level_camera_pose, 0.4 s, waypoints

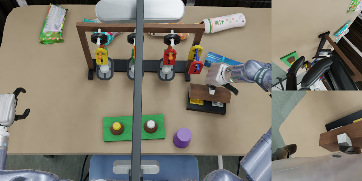R 322 1124 460, 45 84 -30, -69 55 47, 83, tips -15 73 148, -24 142 153, -27 73 96, -43 81 86, -57 79 69. L -384 1102 407, 64 59 49, -15 -54 83, 56, tips 24 79 133, 44 124 147, 37 72 86, 53 78 76, 67 77 62. Camera 1278, 0 93 38, 100 0 0
R581781365545584470431555547083t500500500i500500500m500500500r500500500l500500500 L404775352564559549485446583056t500500500i500500500m500500500r500500500l500500500

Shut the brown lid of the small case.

R579785354545584470431555547088t500501500 L404776352564559549485446583057t500501499
